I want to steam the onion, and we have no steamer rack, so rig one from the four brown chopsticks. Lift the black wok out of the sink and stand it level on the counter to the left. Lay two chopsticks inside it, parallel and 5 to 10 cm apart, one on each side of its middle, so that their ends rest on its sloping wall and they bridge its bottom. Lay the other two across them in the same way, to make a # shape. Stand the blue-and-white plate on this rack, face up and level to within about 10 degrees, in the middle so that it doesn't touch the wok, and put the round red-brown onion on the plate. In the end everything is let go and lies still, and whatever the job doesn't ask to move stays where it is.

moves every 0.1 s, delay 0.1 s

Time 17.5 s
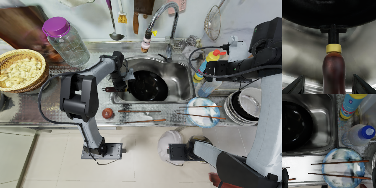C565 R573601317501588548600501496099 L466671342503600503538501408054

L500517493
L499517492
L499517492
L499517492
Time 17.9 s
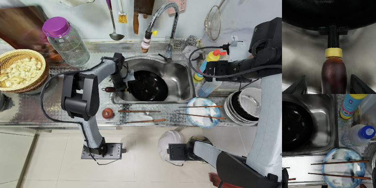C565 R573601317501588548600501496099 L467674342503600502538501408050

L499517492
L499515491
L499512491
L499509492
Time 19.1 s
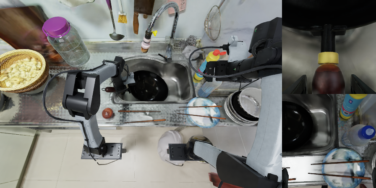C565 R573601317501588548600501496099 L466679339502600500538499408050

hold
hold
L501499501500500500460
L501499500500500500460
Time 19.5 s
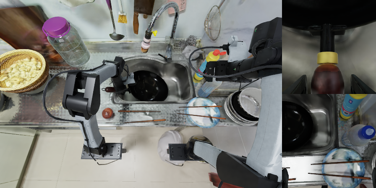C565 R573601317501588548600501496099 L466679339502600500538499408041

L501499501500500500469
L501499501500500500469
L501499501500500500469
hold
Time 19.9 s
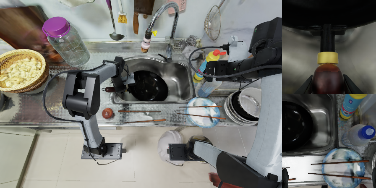C565 R573601317501588548600501496099 L466679339503600500538499408032

hold
hold
hold
hold
hold
hold
L500499502
L500499502
L500499502
L500499502
hold
L499498501
L500498501
hold
L500498501
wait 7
L499497501502500497490
L498494501503499495490
L496492499504499492490
L496489499505499490490
L496487498506499487490
L495484497506499486490
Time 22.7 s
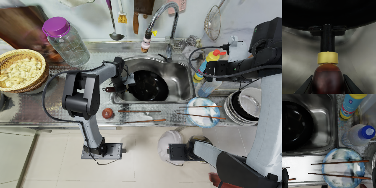C565 R573601317501588548600501496099 L467679340506600502538500407032

L494482497506499486490
L494480497507499486490
L495479498507499484490
L495477498507499481490
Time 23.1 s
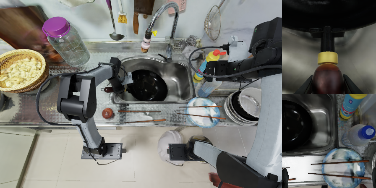C565 R573601317501588548600501496099 L465678339510599506539501408032

L494474498508499479490
L495472498509499477490
L493467497510498476490
L490462498511498477490
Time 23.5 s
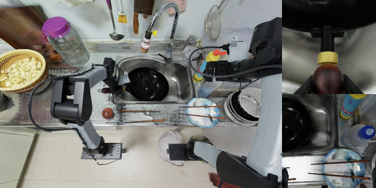C565 R573601317501588548600501496099 L463675338521597508540499408032

L487454497513498476490
L493448496514497473490
L497441492517497470490
L498435490519496470490
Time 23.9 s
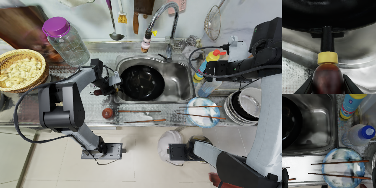C565 R573601317501588548600501496099 L453670335526596512546498411032

L497433486520497470490
L494434486521495471490
L501447496520497475490
L512458505518499478490
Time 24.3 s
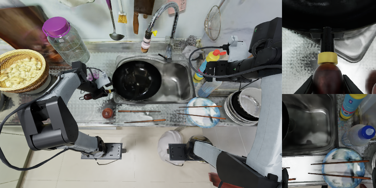C565 R573601317501588548600501496099 L445659327535592519551498414032

L522466510516501478490
L526468509515502478490
L526468510515502478490
L525467510515502478490
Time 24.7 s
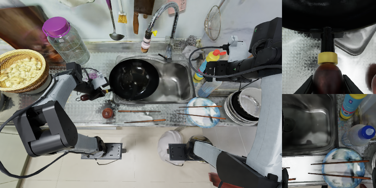C565 R573601317501588548600501496099 L443658326535591521552500415032

L525467512514502478490
L527469513514502477490
L530472512512504477490
L534475510510505477490
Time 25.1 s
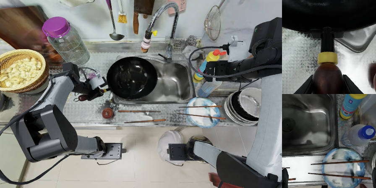C565 R573601317501588548600501496099 L440656326534590526554504416032

L534478508508505477490
L532480507508505479490
L529481507507505481490
L526483506506504483490
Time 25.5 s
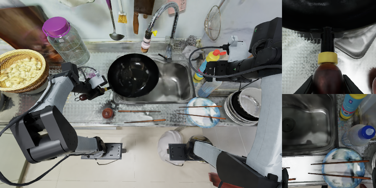C565 R573601317501588548600501496099 L442654327539588529554503416032

L523485505505504484490
L519486505505503486490
L517488504504503488490
L516489504504503489490
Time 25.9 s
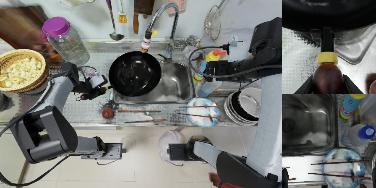C565 R573601317501588548600501496099 L444653327543585529554502416032

L515489504504502489490
L515489504504502489490
L506486498503500490490
L496483493503499491490
L486479488503497493490
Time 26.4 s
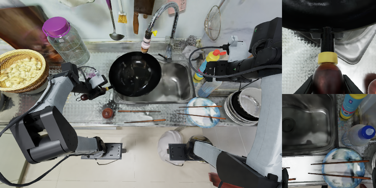C565 R573601317501588548600501496099 L444653326544586528554500416032

L475476489506496495490
L474475493507496497490
L472477494508497497490
L472480493508497496490
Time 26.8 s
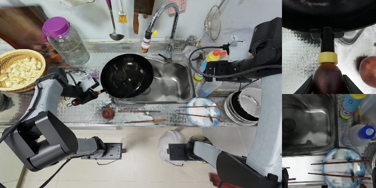C565 R573601317501588548600501496099 L434649319540587528562498421032

L471483490508497495490
L482486495508499495490
L481487497508499495490
L479488495508499494490
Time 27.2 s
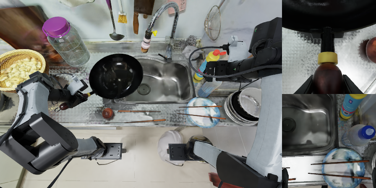C565 R573601317501588548600501496099 L422647315534588532568500426032

L473489492508497493490
L480493498508498492490
L480497498507497491490
L479501496506497490490
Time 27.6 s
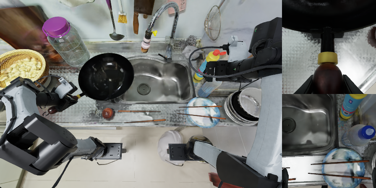C565 R573601317501588548600501496099 L411643310529589537571506430032

L473502493506496490490
L482501497506497490490
L481502497507496490490
L480503495507496489490
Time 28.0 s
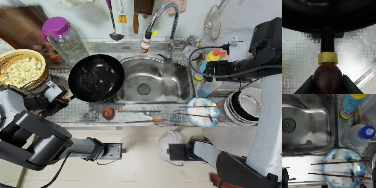C565 R573601317501588548600501496099 L400643306525589539575507435032

L474505493507494488490
L482504498507495489490
L482504498507495489490
L480505496507495489490
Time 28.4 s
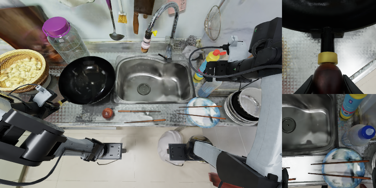C565 R573601317501588548600501496099 L389644302521589540579508439032

L482506497508495488490
L487515499507495488490
L495521502507496488490
L502520506508498488490
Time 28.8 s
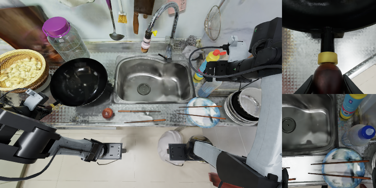C565 R573601317501588548600501496099 L380645298519589542582509444032

L508522506507499487490
L512523506506499487490
L516525506506499485490
L518527503504499485490
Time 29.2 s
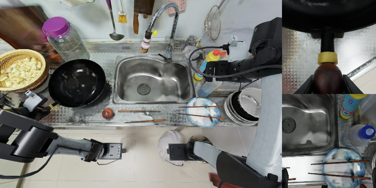C565 R573601317501588548600501496099 L376648298516589542582512444032

L519526502503499485490
L518524501502499485490
L518524500502498485490
L518524500502498485490
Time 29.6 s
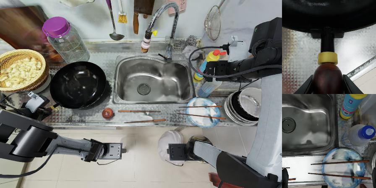C565 R573601317501588548600501496099 L376651298516590541581511443032

L518525500502498486490
L519522501502498485490
L519520501503498485490
L519520501503498485490
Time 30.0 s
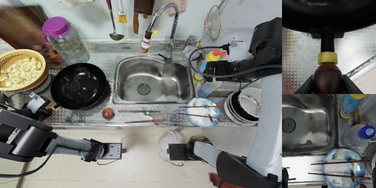C565 R573601317501588548600501496099 L376653297516590540581511443032

L519520501503498485490
L519520501503498485490
L519520501503498485490
L516516502502499488490
L512509502502500492490
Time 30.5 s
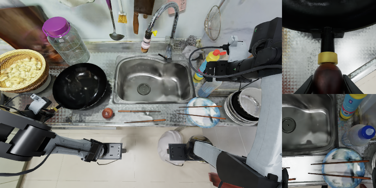C565 R573601317501588548600501496099 L378656297521589541583506445032

L507504502502500496490
L505502502501501497490
L504501502
L503501502
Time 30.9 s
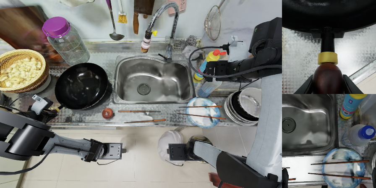C565 R573601317501588548600501496099 L380657297524588541584503445032

L502500502
L502500502
L502500502
L502499501
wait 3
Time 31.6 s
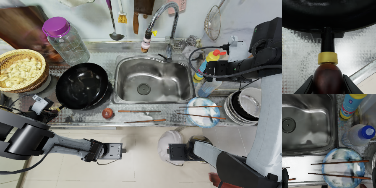C565 R573601317501588548600501496099 L380658297526587541583502445032

hold
hold
L500499501501500500521
L500499501501500500521
L499500500500500500518
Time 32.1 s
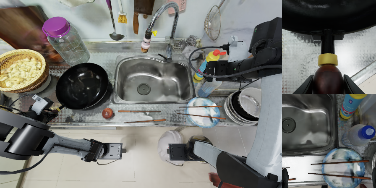C565 R573601317501588548600501496099 L381656299528584546583503445042

L493509488491500505500
L492512483487500506500
L493513482486500505500
L494513482486500505500
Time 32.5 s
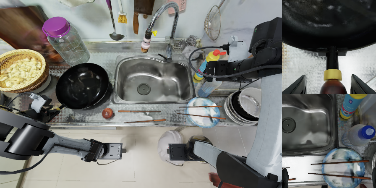C565 R573601317501588548600501496099 L382654302530580553584504446051

L494512483487500505500
L495511484488500504500
L496509486490500503500
L497507489492501503500
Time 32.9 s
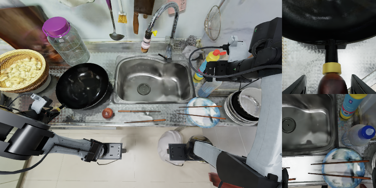C565 R573601317501588548600501496099 L381656300528583548584503445051

L498506491494501502500
L499504493495501502500
L499503496497500501500
L500501498
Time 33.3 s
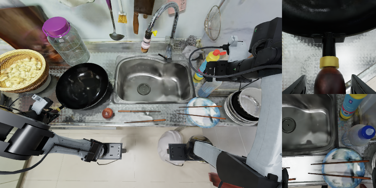C565 R573601317501588548600501496099 L381657298527586544583502445051

hold
hold
hold
hold
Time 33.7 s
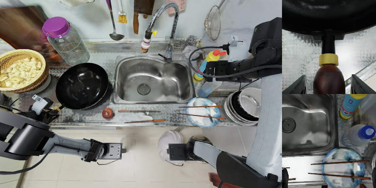C565 R573601317501588548600501496099 L381657297526587543583502445051

L500490499
L500481497
L501469501
L499461505
L509453516501503505500
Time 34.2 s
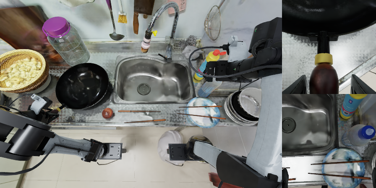C565 R573601317501588548600501496099 L382653297529587541583498445051

L521449525501505506500
L532458528500508507500
L534468524500508506500
L535477519498508505500
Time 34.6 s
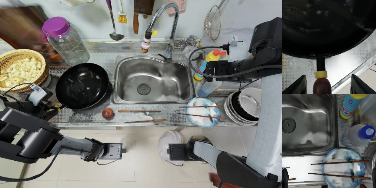C565 R573601317501588548600501496099 L390640303526588539579504439051

L526486512498505502500
L530493506497506502500
L537498502497507501500
L545499502496509502500
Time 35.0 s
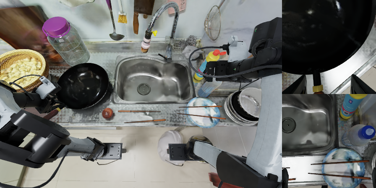C565 R573601317501588548600501496099 L400635306524591535573507432051

L534498502498506502500
L533501498497506502500
L536505495496507502500
L542506495496508502500
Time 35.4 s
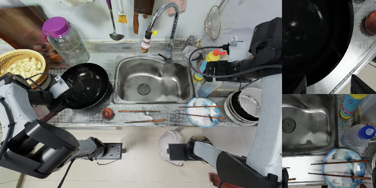C565 R573601317501588548600501496099 L413635305524593529566506425051

L530503497498506502500
L529504495497505502500
L533507494496507502500
L541509492496508503500
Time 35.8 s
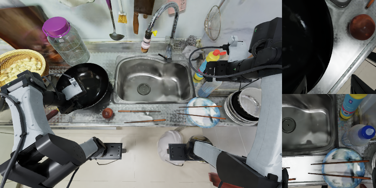C565 R573601317501588548600501496099 L424637303523594524558506419051

L530506494497506502500
L529506493497505502500
L533508492496506502500
L540510490495507503500
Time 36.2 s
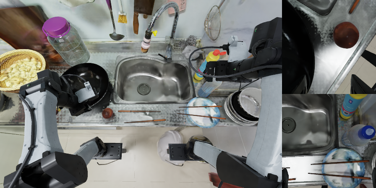C565 R573601317501588548600501496099 L436639300521596519549506413051

L529506493496504502500
L528507493496503503500
L532508493495504504500
L539509491495506504500
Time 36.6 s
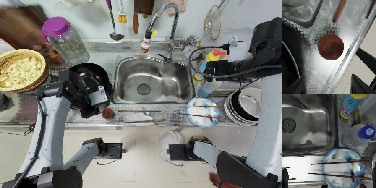C565 R573601317501588548600501496099 L447642297519597513540505408051

L528506494496503503500
L528506494496502504500
L533507494496503505500
L539508492495505505500
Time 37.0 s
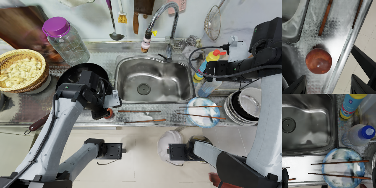C565 R573601317501588548600501496099 L459643294515598509530504405051

L527508494495502504500
L528509496495501505500
L533509497496503506500
L540509496496506506500
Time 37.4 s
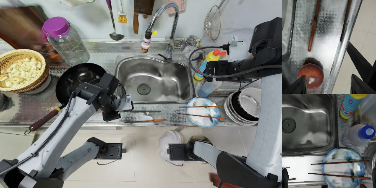C565 R573601317501588548600501496099 L469646291511599504521502402052

L530504500498503505500
L531502503500503504500
L536504505501504504500
L541507504500506504500
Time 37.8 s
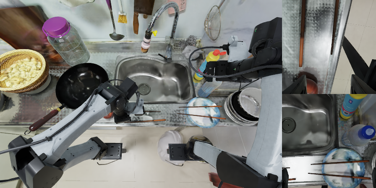C565 R573601317501588548600501496099 L480650289504600500513499401052

L533505503500504504500
L528506504
L525507505502500501500
L523508504501500500500
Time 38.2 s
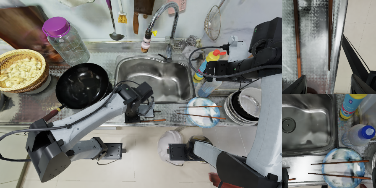C565 R573601317501588548600501496099 L489653288500600499507499400052

L520507504
L518505504500501500500
L516504504
L516503504
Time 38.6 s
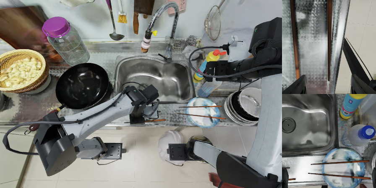C565 R573601317501588548600501496099 L493657287499600499507499400052

L515502504
L515502504
L515502504501501500500
L514501504
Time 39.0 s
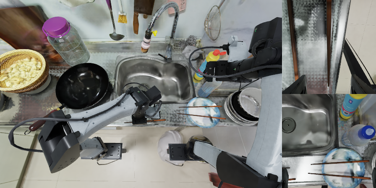C565 R573601317501588548600501496099 L496659287498600498506499400052

L511499504
L509498504
L509498504
L509498504
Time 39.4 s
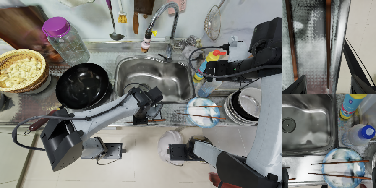C565 R573601317501588548600501496099 L497659287498600499506499400052

L509498504
L506498503
L503499502
hold
